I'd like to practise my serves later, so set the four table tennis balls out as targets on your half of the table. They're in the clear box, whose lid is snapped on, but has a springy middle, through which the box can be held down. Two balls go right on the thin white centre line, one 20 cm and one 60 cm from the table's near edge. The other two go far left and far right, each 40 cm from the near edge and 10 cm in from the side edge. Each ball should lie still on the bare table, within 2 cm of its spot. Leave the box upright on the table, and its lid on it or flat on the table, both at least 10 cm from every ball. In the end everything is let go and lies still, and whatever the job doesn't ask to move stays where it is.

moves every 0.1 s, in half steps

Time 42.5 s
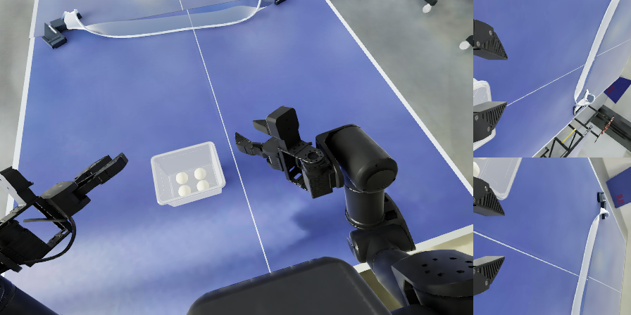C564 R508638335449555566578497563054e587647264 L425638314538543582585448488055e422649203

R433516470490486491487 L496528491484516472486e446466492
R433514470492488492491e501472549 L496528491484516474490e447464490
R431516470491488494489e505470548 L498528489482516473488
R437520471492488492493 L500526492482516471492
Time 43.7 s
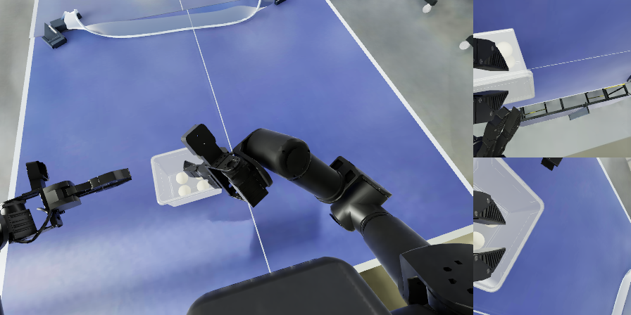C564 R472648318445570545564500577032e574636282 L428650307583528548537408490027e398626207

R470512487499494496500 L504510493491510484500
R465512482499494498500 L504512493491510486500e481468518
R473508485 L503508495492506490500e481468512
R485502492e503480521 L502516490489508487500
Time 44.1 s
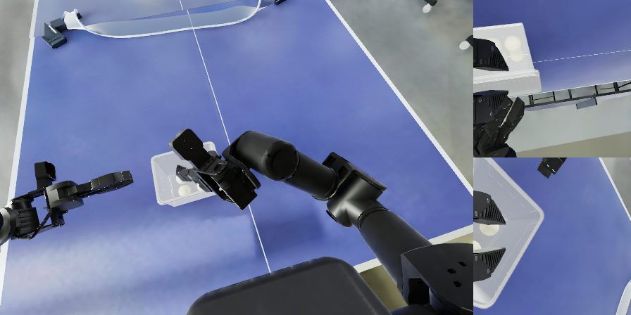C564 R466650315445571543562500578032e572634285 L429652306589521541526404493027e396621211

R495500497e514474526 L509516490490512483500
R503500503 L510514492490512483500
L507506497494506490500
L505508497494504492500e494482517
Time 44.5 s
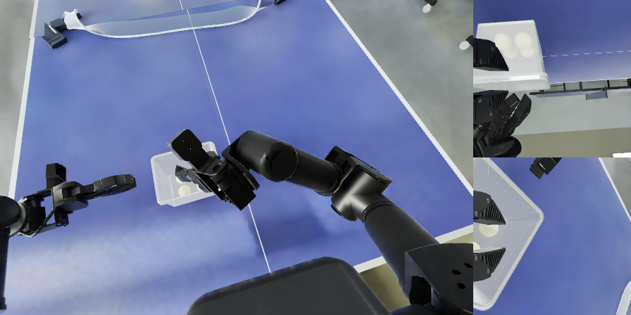C564 R466650316445571544562500578032e574631288 L430654304593514535516401497027e396620217

Re507484514 L506508493493508488500e496480526
Re509480516 L504516491491510488500
L508512494491508488500
L504508499495504495500
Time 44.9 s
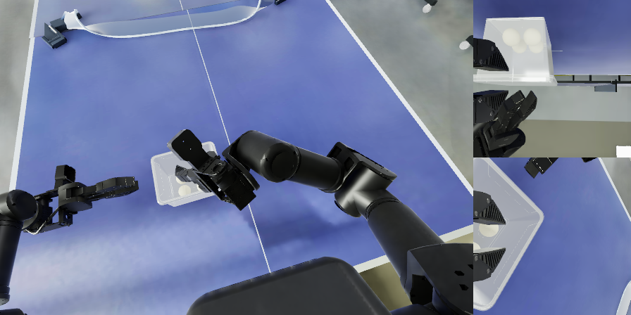C564 R466650315445571543562500578032e575629289 L431656302596507529507400502027e396618222

hold
hold
hold
hold
R502510499 L516500504
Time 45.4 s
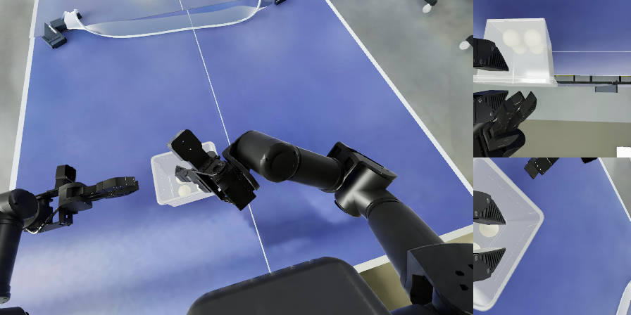C564 R466650315445571543562500579032e575630289 L432656303595508529508400502027e397618222

R507520496 L532500505
R507526496 L538500505
R503524497 L536500504
R500520498 L538498505
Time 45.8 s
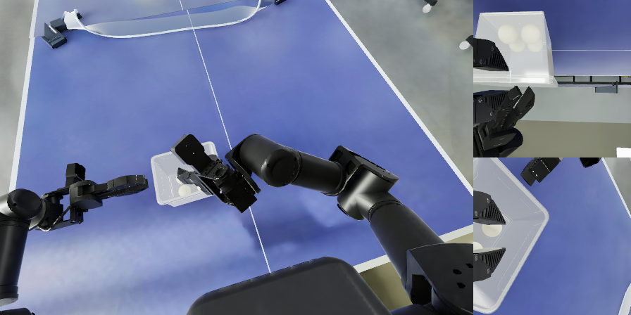C564 R466654315445571544562500579032e577631288 L439656304595508529508400502027e398620221

R502518499 L538498505e497498495
R503516497e505496503 L528500504e493490496
R505514497e503496505 L516508500
R505514497 L510502500
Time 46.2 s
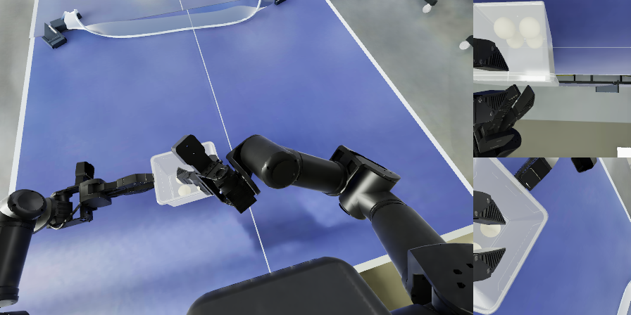C564 R466654315444570544562500578032e578631288 L444656305596508528507400502027e397620221

R505514497 L506498501
R505514497 L504492501
R505514497 L504486501e490482498
R505514497 L500484498e486478497
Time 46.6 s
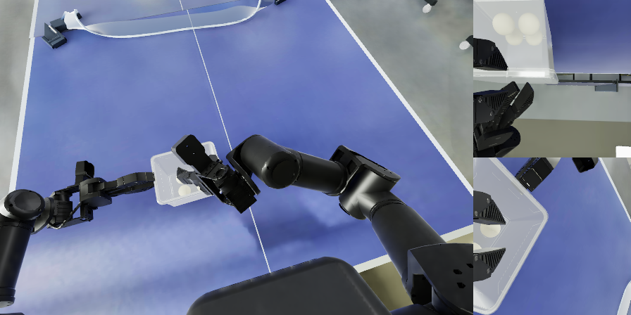C564 R466654315444570544562500578032e578631288 L445654306595507529507400502027e397619220

R505514495 L500484498
R505514495 L500484498500500500491
R505514497 L500482498500500502491
R505516497 L502484500500500502484
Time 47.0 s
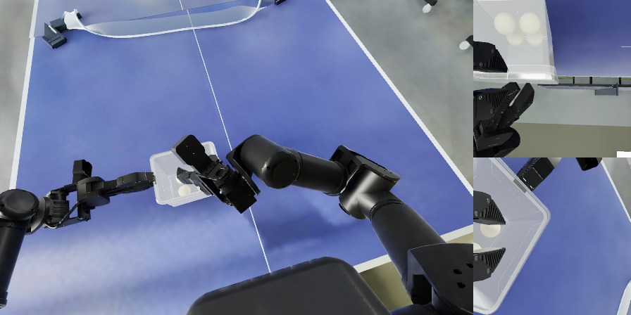C564 R466654315444570544562500578032e578631288 L445653305595510529509401503019e395617220

R505516497 L504484501500502500487e490480500
R505514495 L504490501500502500482e489478502
R505514495 L502490500501500502488
R511486490 L504474501503500497492
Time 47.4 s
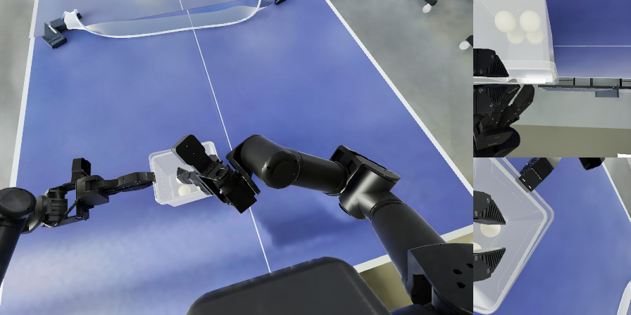C564 R467653315444571544562500578032e578630289 L445652305595511528511401504009e394614219

R516456485e497474524 L503456503504500491492
R518436486e501464529 L484460515504490491492
R521432488 L468472523503480495491
R519440488 L464490520500480498491
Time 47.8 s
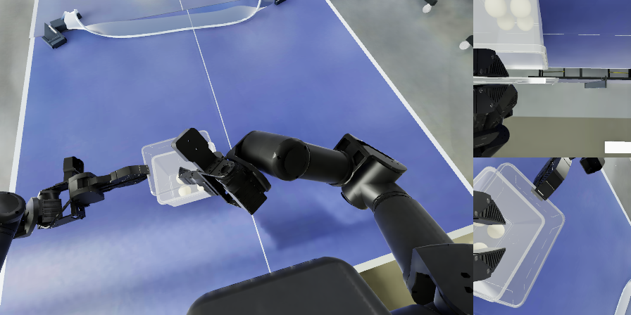C564 R471642311445572542561500579032e578624293 L442646309593506537506400502009e392613216

R513462495488510497500 L456504523500474500491
R511486496476522497500e494462525 L443506532500466500491e486484456
R507494496472526496505e496460526 L436512528498464501491e485482451
R513498497475524492505 L440514527498466501491
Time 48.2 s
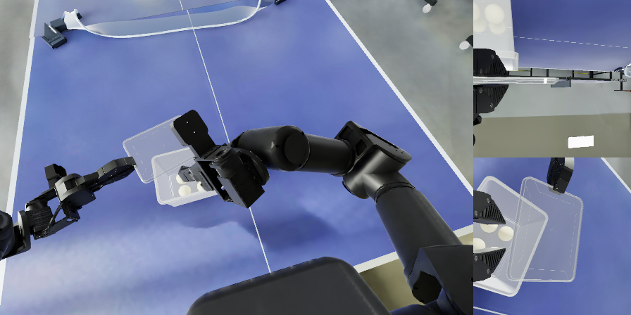C564 R473639309453580536572511568034e577617297 L430646316581506558505400503009e390610208

R509498496475524494508 L442514528498466500491
R513498499475524494506 L442512528498464501491
R515498499475524494507 L442512528498464501491
R513498499473524494505e505444522 L445510526500466500491
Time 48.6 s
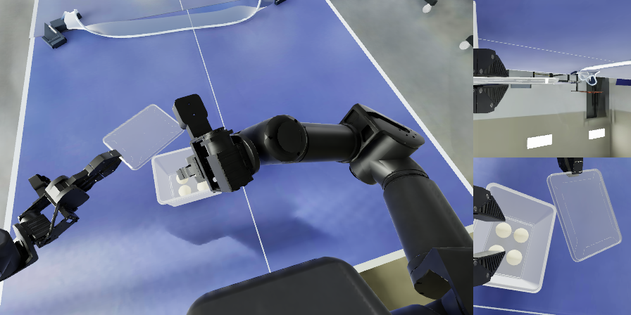C564 R475639307462589526583521551042e578608302 L417648323562506578504400505009e389608200

R511498496473524494507e502448519 L444510528500466500491
R510496500477524495505 L447510527498466501491
R506498501486514497500 L470506514498480501491
R505520497486512497500e505478505 L496502501
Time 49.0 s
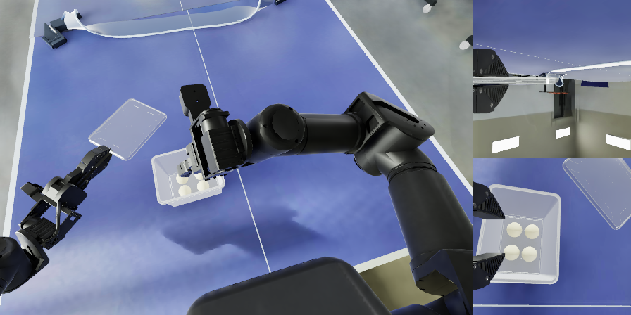C564 R477639306467593516590526535047e578602304 L408650327547507588504400507009e388606197

R505534495484514496500e509476506
R510530502491512496500
R503524503497504497500
R500524500e507480504
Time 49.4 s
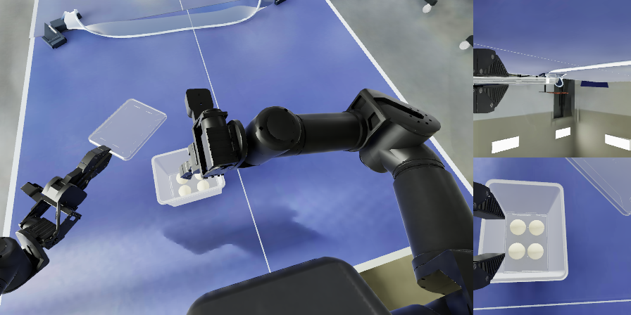C564 R477645306470594512592526528047e579600305 L408650327547508588504400507009e388606196

R500526498e509472506
R505518505500502498500
R503516503
R502516500e505478503
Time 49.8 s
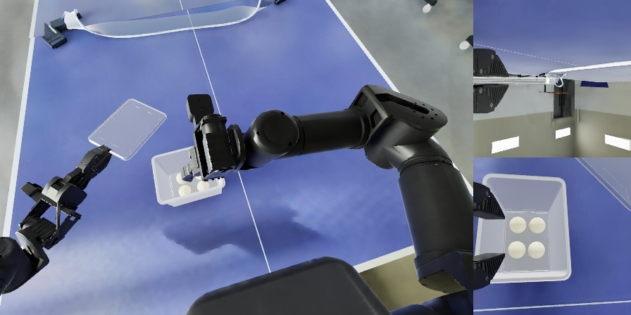C564 R478649306470595512593526527047e580596305 L408650327547508588504400507009e388606196

R500518500e505470505
R503514503
R502508500
hold
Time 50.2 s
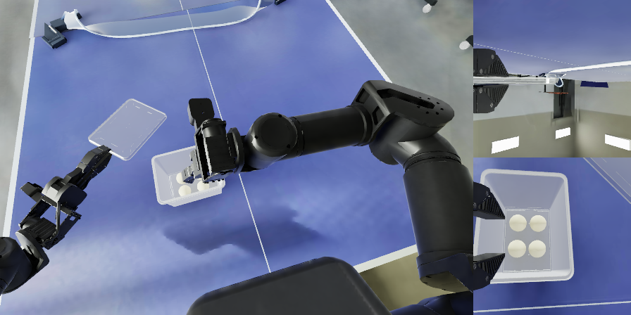C564 R478651306470595512593525527047e580593306 L408650327547508588504400507009e388606196

hold
hold
R497518503499500494500 L500514500498500500491
R497534505499500487500 L500526500496500501491
R495552505499498479500 L504546501493502504491
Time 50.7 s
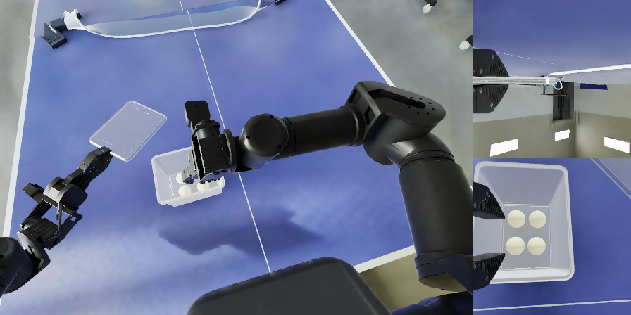C564 R477656307476596512594520527047e576594306 L408653328546510588505400509009e389607197

R493564504498498475500e436486503 L504556501491502504491
R490568506498498473500e428482502 L502558500491500504491
R491564512500498473500 L502556500491500504491
R494566509500500482500 L502556500491500504491
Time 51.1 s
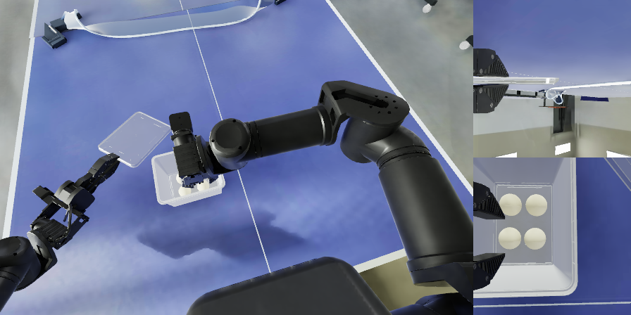C564 R476669308493599510596504528047e564593306 L408665328546517587508401515009e390612199

R494568507501500488500 L502556500491500504491
R500568502499498494500 L502548500493500504491
R498564501 L502538500493502503491
R501548502e489508495 L500534498489502504491
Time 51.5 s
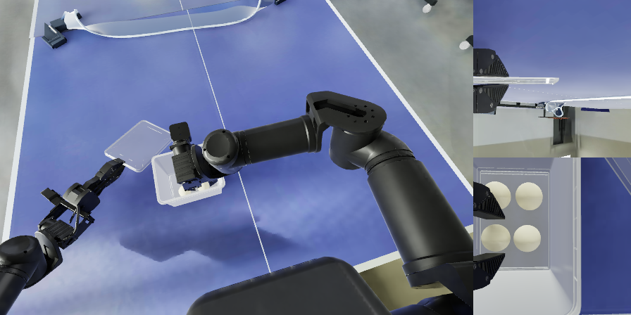C564 R475682309496599510596500528047e559597304 L408674327546524586511403521009e391615201

R500534498e488502497 L499534496486500507491
R500514502500500498488 L501532494483500510514
R500504502500500500488 L500536492479500512500
R498500500500500500491 L501526496474500513500
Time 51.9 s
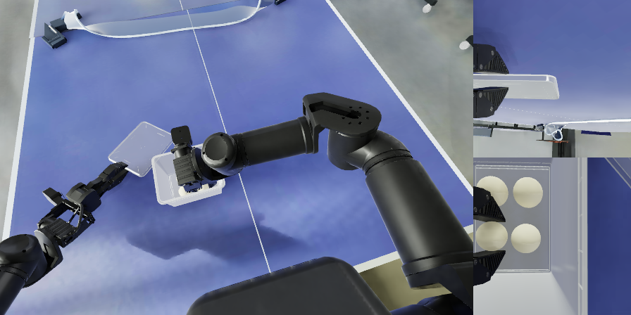C564 R475685310497599510596500528039e558597304 L407681326543539581518408535019e391613201

L501518502472500514496
R501476496 L505510505474502514500
R501454494 L505506505474502514500
R499432498501500502507 L500498500478500513509
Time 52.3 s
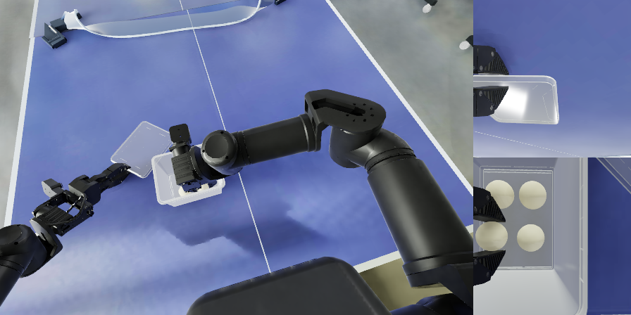C564 R476679308498599510596500529039e559595305 L407685326538560571527420553016e390611202

R499424498 L499494498483500510511
R499430498 L499496496486502509509e500500502
R497430497 L494492490486502509512
R500426498504498501500 L494490482484500507509
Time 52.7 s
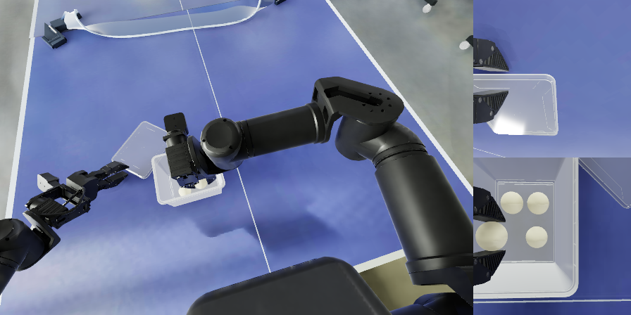C564 R476665307497599511596500529039e561589306 L406684324533571563533429562029e389609202

R498420500505498503500e507450506 L493490478484500507506
R503420521509496506500e517446506 L491458486483502510513
R510420547513492505500 L496428491478502513511
R513444560513494505500 L498410501489502510512
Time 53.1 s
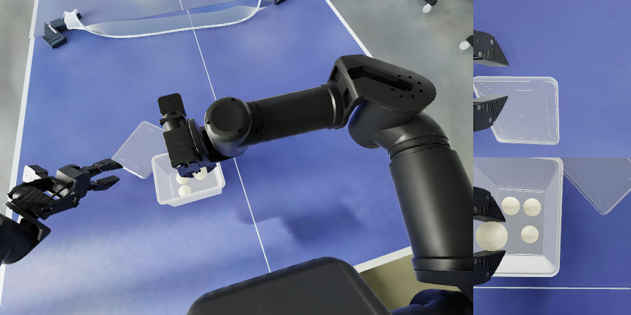C564 R477651312494598517595500533039e565580307 L405675320528581551538441572041e387604201

R513466567513494507500 L502416500500502502507
R512484546509496504500 L497450495
R513490548509498504500 L513454495501506504500
R513494558509494504500e523478499 L533448491499512506500
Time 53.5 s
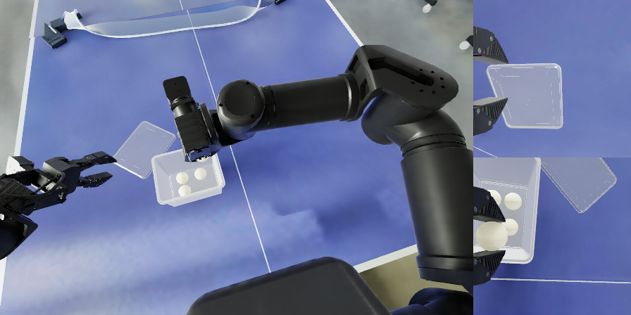C564 R479648323489597523593502537039e570577307 L406663319528582550541443571046e386600200

R519498570511494505500e525478500 L550450497498516508500
R520498572513494505500 L560466499498520510500
R521506569511496505500 L572478500496522509500
R519510568512496503500 L570482500496522509500e508530528
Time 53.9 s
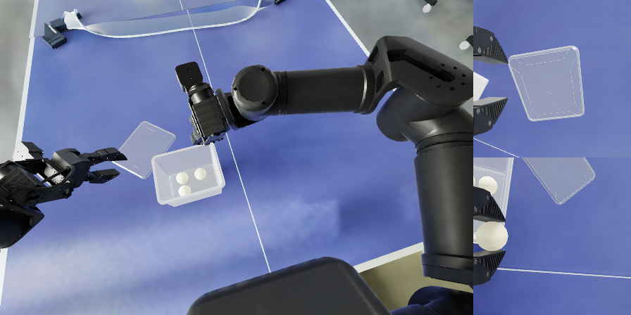C564 R482648337484594531591502541039e575575307 L418657318528586543554449567046e387601203

R518518566512494503500 L572482500498524510500e511534533
R518522564511494505500 L570484500498522510500
R521530560509496504500 L570482500496522509500
R520536556509496504500 L570482500496522509500
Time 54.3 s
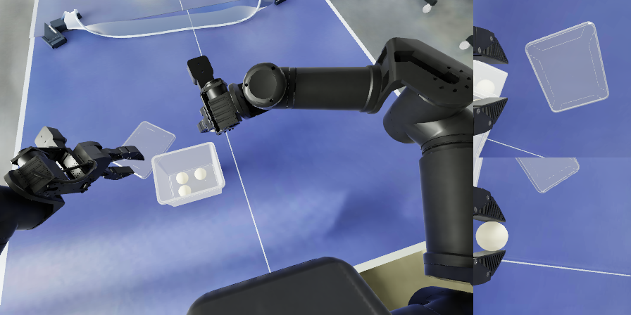C564 R485652350478590538589502546039e578577307 L431654317528589535567456559046e389606211

R518542554510496502500 L572482500498522510500
R517546551510496502500 L572484498496524509500
R516550547507494504500 L570484498496524509500
R518554545507496504500 L570484500496522509500
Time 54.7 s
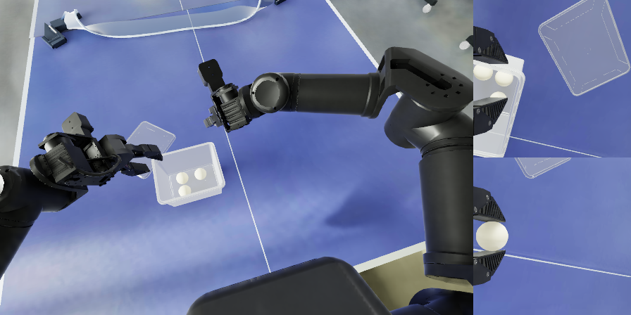C564 R487661361473586544587501550039e580581307 L445651317526592528579463550046e392609220

R519556543508498502500e507540497 L570488500498522510500
R515558540506496501500e505542497 L572492500498524510500e516488553
R510536521 L541496499499514506500e503476531
R510528521504500501500 L535500500499512506500
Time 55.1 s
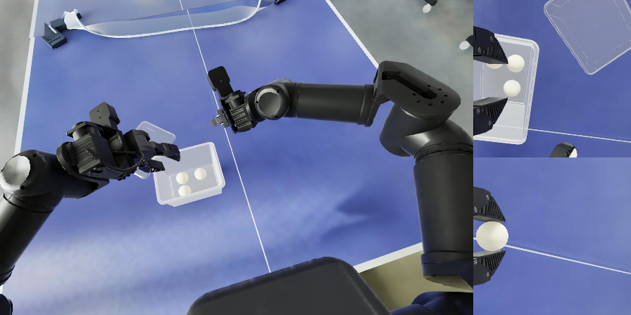C564 R490669368471584547586500552039e581587307 L456650316524594523586468540046e395608229

R504528526505498503500 L539506499496512507500
R509538525504498501500 L546506498496514507500
R507524512 L523502499499508504500e499472520
R501510502 L518504500500506502500e494464515
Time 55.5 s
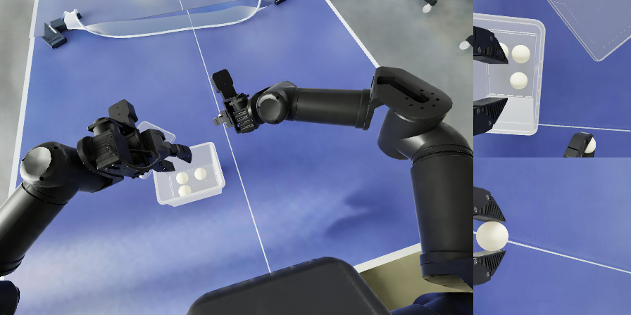C564 R491674372470582549585500553039e581589306 L463650316523595520590472534046e397606234

L514504501499506506500
L523506499497508503500
L518504500497506503500
L514504501499506504500e501474515
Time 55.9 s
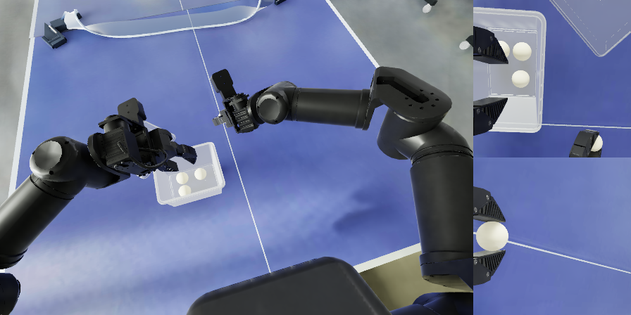C564 R491674372470582549585500553039e581589306 L467651316521596517592474530046e398604237

L516502500500506502500e499468514
L510502500499504504500
L512504501
L508502500
